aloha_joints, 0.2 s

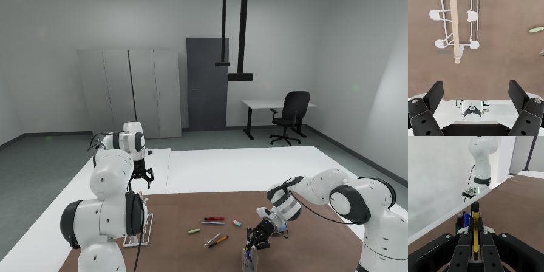R joints 10 8 2 -134 65 90 -148, 306 -80 132, -58 78 -23, 80 60 1, 9. L joints -4 -2 3 -93 -2 84 0, 513 436 337, -15 -3 -99, 5 -100 3, 88. Camera -411 180 976, 93 -7 -36, -7 -100 0
[-0.063, -0.040, 0.044, -1.618, -0.041, 1.468, -0.002, 0.99, 0.180, 0.144, 0.041, -2.346, 1.138, 1.574, -2.576, 0.10]

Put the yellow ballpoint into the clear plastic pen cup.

[-0.063, -0.040, 0.044, -1.618, -0.041, 1.468, -0.002, 1.00, 0.181, 0.167, 0.043, -2.338, 1.134, 1.575, -2.616, 0.25]
